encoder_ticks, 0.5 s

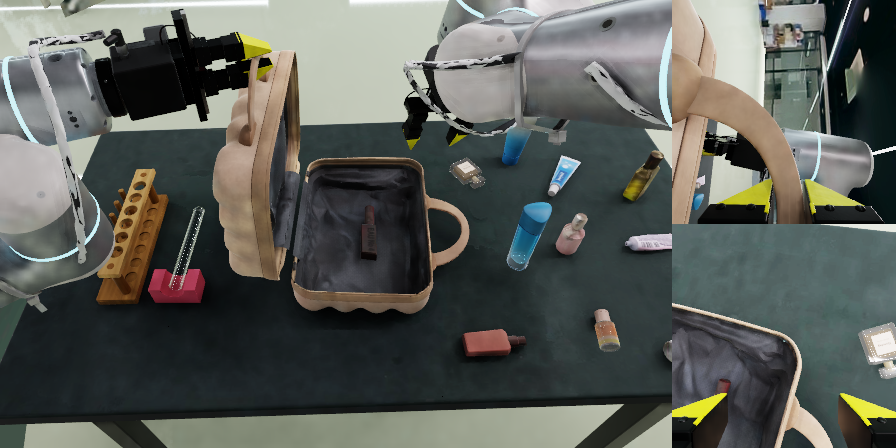R joints 45 -52 -31 90 -17 39 20, 738 -127 165, 21 17 -96, 24 -96 -12, 64. L joints 58 -50 -71 122 13 75 -12, 649 123 376, 35 -94 -2, -2 -3 100, 14. Camera 99 20 699, 65 2 -76, 0 -100 -3
2563,1462,1699,3069,1858,2496,2274,64,2708,1479,1244,3431,2195,2903,1913,14

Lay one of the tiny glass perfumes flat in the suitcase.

2520,1445,1662,3107,1869,2652,2143,65,2708,1479,1244,3431,2195,2903,1913,0
